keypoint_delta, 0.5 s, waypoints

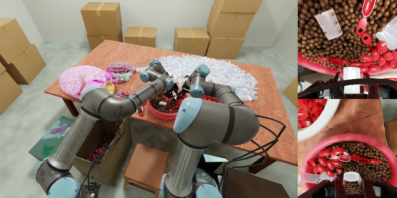R 224 784 759, -27 94 22, -61 1 -79, 35. L 209 803 770, 56 71 -43, 61 0 79, 55. Camera 952, 0 73 69, 100 0 0

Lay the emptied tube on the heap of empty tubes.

R501499499489499484512499515 L487468509494505500497509510
